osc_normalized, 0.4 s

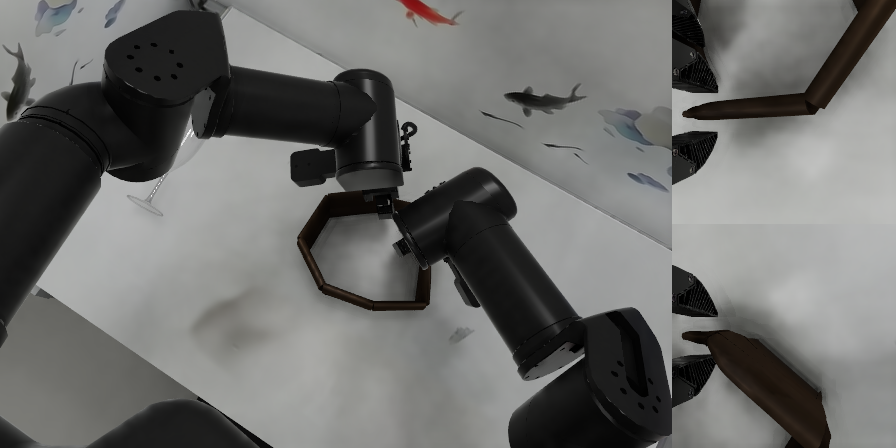R 438 11 43, 6 12 -99, -89 46 0, 33. L 472 91 68, 9 -15 -98, 82 57 -1, 35. Camera 171 10 963, 23 14 -96, 53 -85 0

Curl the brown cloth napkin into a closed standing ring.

[-0.004, -0.002, 0.121, 0.000, 0.000, 0.000, 0.36, 0.005, 0.000, -0.001, 0.013, -0.011, 0.000, 0.32]
